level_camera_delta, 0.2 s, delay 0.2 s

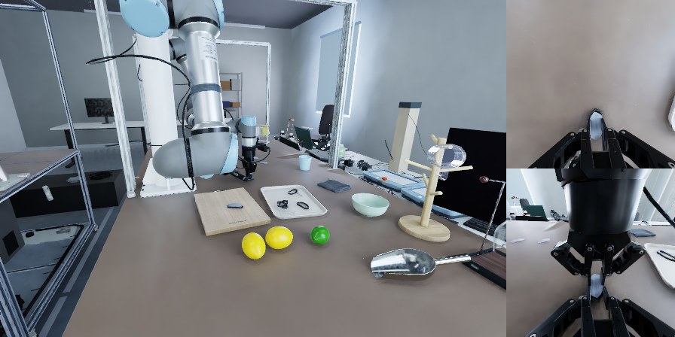R -47 449 1227, 73 58 37, 45 0 -89, 29. L -23 439 1240, 0 100 0, 48 0 -88, 25. Camera 464, 0 31 95, 100 0 0

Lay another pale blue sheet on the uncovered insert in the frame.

R500500500500500500472 L501503499500500500475
